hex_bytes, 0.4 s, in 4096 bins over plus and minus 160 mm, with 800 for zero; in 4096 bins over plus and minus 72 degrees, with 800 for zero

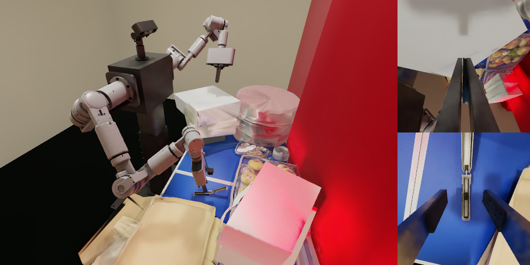R 31 741 628, 22 98 -1, -1 -1 -100, 49. L 111 399 1138, -13 87 -48, 92 -8 -39, 0. Camera 803, 0 56 83, 100 0 0

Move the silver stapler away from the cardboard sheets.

7E4807871800800800910800800800800800800FFF
